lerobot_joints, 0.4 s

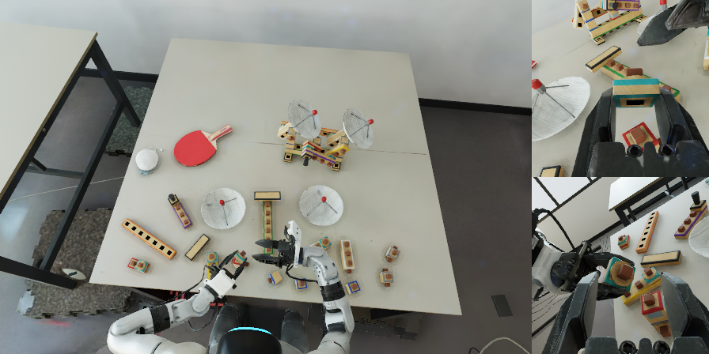R joints -38 -26 15 9 50 44 56, 296 16 162, 9 100 -4, 85 -9 -53, 51. L joints -29 74 -68 -35 -41 -11 32, 278 67 134, 83 -54 -13, -56 -80 -23, 31. Camera 65 -12 1050, 47 2 -88, 6 -100 1
{"right_j1.pos": -37.9, "right_j2.pos": -26.0, "right_j3.pos": 14.8, "right_j4.pos": 9.0, "right_j5.pos": 49.6, "right_j6.pos": 44.4, "right_j7.pos": 56.5, "right_grip.pos": 61, "left_j1.pos": -28.7, "left_j2.pos": 73.7, "left_j3.pos": -68.1, "left_j4.pos": -34.9, "left_j5.pos": -41.5, "left_j6.pos": -10.6, "left_j7.pos": 32.2, "left_grip.pos": 37}

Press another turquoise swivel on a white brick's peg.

{"right_j1.pos": -34.7, "right_j2.pos": -23.0, "right_j3.pos": 9.8, "right_j4.pos": 9.2, "right_j5.pos": 55.1, "right_j6.pos": 47.8, "right_j7.pos": 50.5, "right_grip.pos": 62, "left_j1.pos": -29.7, "left_j2.pos": 68.7, "left_j3.pos": -65.9, "left_j4.pos": -20.3, "left_j5.pos": -32.1, "left_j6.pos": -22.4, "left_j7.pos": 26.7, "left_grip.pos": 0}
